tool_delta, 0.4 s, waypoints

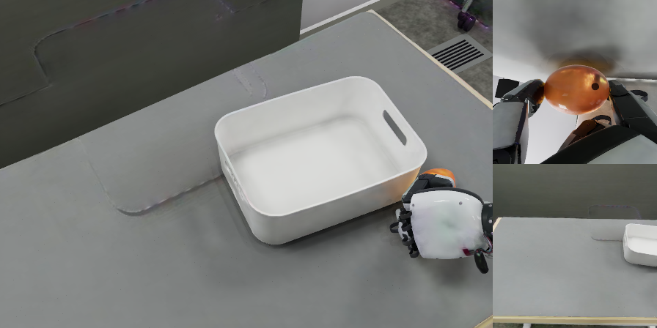R 269 734 517, 3 57 82, -99 12 -5, 66, tips 36 26 153, 39 118 159, 11 69 89, -8 71 85, -27 74 81. Camera 764, 0 77 63, 100 0 0

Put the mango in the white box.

R493495489500500499457t500500500
